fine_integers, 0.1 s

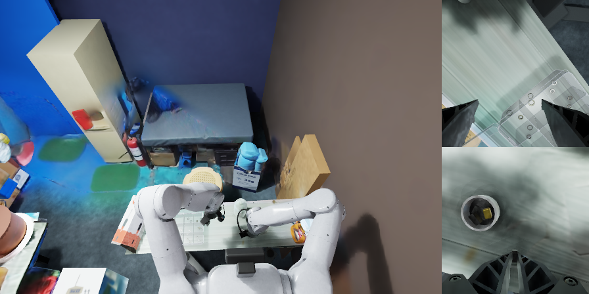R 281 -101 23, 0 0 -100, 30 -95 0, 4. L 340 110 152, 0 0 -100, -77 64 0, 59. Camera -84 77 1257, 63 -2 -78, -4 -100 0
28148,-10110,2331,-31052,-4728,19,374,33968,10964,15193,13284,-28465,3,5923

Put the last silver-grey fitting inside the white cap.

29025,-9019,3234,-30889,-5704,-7,0,33977,10961,15185,13285,-28462,-1,5958
